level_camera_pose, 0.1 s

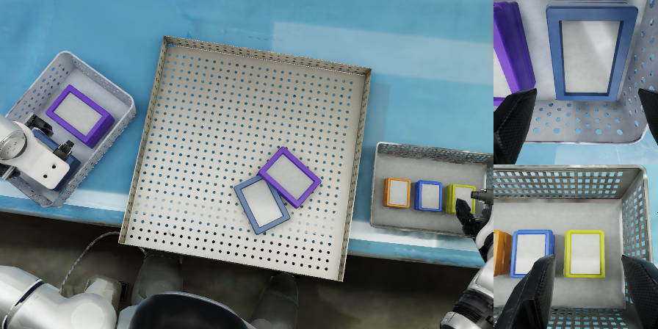R 390 888 104, 4 78 62, 100 3 -9, 51. L -371 885 192, -11 99 9, -60 0 -80, 78. Camera 966, 0 98 19, 100 0 0
R598722276504578562600503491051 L407721298489599509440500420078

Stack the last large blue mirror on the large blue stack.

hold
